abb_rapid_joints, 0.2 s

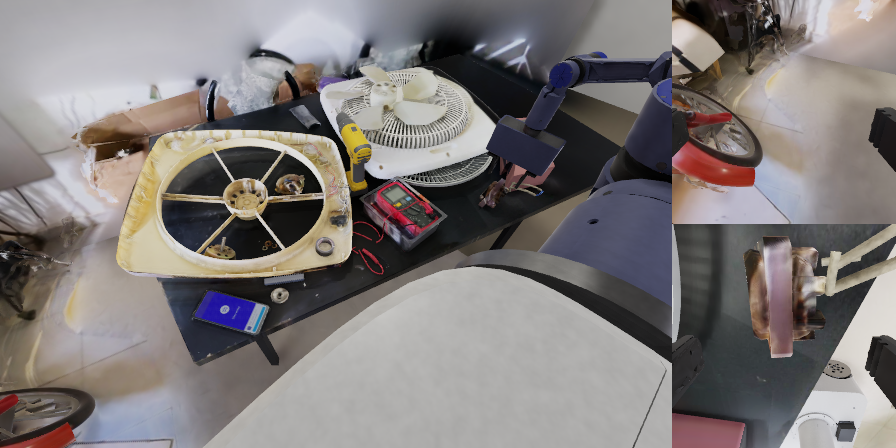R joints -12 -15 -14 -88 94 64 70, 169 -816 121, 0 0 -100, -100 -4 0, 72. L joints 73 90 -79 -83 9 44 -16, 592 417 54, 83 -2 -56, 0 -100 3, 82. Base. Head -43 53. Camera 23 -54 739, 44 -41 -80, -68 -73 0
T_ROB_R: MoveAbsJ [-11.8,-14.5,-14.5,-88.0,94.3,64.3,69.7], vmax, fine, tool0;
T_ROB_R: g_MoveTo 71.8;
T_ROB_L: MoveAbsJ [73.4,90.4,-78.9,-83.1,9.0,44.5,-16.1], vmax, fine, tool0;
T_ROB_L: g_MoveTo 82.0;
Set_base [0.0,0.0,0.0];
Set_head [-43.0,53.0];

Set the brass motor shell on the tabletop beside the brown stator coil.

T_ROB_R: MoveAbsJ [-11.3,-13.2,-14.2,-88.7,93.7,65.1,72.3], vmax, fine, tool0;
Set_head [-42.9,52.9];
